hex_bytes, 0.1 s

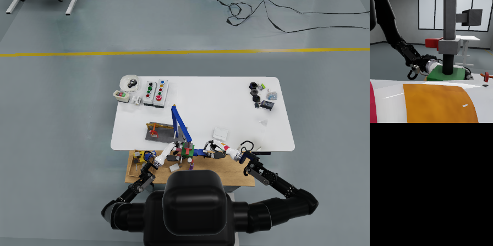R 100 1019 333, -98 0 -20, -20 -3 98, 13, tips -70 116 180, -79 161 199, -69 120 144, -87 119 134, -108 124 126. L -5 1079 349, 97 -16 -18, 18 -2 98, 64, tips -1 129 174, 1 212 182, 17 144 132, 32 153 122, 53 161 116. Camera 1237, 0 90 44, 100 1 0

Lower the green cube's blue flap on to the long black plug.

7DF8007FC8028387EBFFF8008008008008008008008008008008008008008008008008008008008008007C5800800800800800800800800800800800800800800800
